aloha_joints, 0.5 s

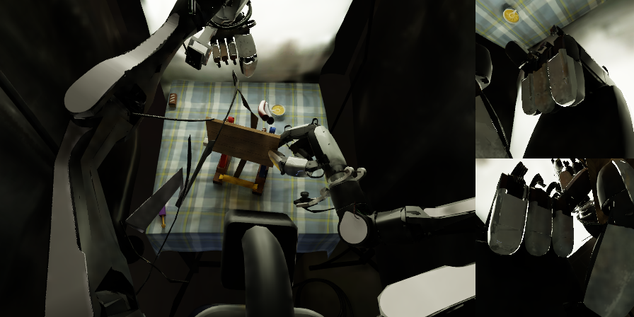R joints -48 -52 21 -134 -79 132, 340 -46 197, 25 95 19, -97 25 -2, 7, tips 45 88 64, 45 55 69, 24 75 6, 38 73 -9, 50 73 -26. L joints -14 -102 113 23 77 8, 529 17 238, -18 -72 -66, 78 31 -55, 17, tips 39 -94 71, 39 -49 73, 23 -73 11, 38 -73 -4, 48 -73 -18. Camera -12 25 755, 50 1 -86, 3 -100 1
[-0.236, -1.778, 1.976, 0.396, 1.336, 0.144, 0.18, 0.039, -0.094, 0.071, 0.039, -0.049, 0.073, 0.023, -0.073, 0.011, 0.038, -0.073, -0.004, 0.048, -0.073, -0.018, -0.837, -0.904, 0.367, -2.333, -1.386, 2.303, 0.07, 0.045, 0.088, 0.064, 0.045, 0.055, 0.069, 0.024, 0.075, 0.006, 0.038, 0.073, -0.009, 0.050, 0.073, -0.026]

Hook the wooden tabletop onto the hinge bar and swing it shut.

[-0.236, -1.778, 1.976, 0.396, 1.336, 0.145, 0.25, 0.039, -0.093, 0.071, 0.039, -0.050, 0.072, 0.023, -0.073, 0.011, 0.038, -0.073, -0.004, 0.048, -0.073, -0.018, -0.876, -0.952, 0.400, -2.349, -1.417, 2.313, 0.00, 0.045, 0.088, 0.064, 0.045, 0.055, 0.069, 0.024, 0.075, 0.006, 0.038, 0.073, -0.009, 0.050, 0.073, -0.026]
